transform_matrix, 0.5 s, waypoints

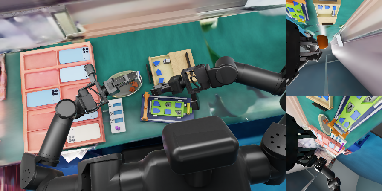R 328 28 236, 1 87 -49, -57 41 71, 32. L 378 118 308, 32 -95 7, -16 2 99, 25. Camera 65 122 1175, 25 -4 -97, -14 -99 0
right matrix: -0.822 -0.569 0.014 0.328 -0.270 0.412 0.870 0.028 -0.501 0.712 -0.492 0.236; gripper: 0.032
left matrix: 0.935 -0.162 0.316 0.378 0.324 0.021 -0.946 0.118 0.147 0.987 0.072 0.308; gripper: 0.025

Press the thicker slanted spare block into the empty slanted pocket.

right matrix: -0.977 -0.212 0.025 0.368 0.009 0.077 0.997 0.046 -0.214 0.974 -0.073 0.299; gripper: 0.037
left matrix: 0.935 -0.163 0.316 0.378 0.324 0.021 -0.946 0.118 0.148 0.986 0.072 0.308; gripper: 0.012
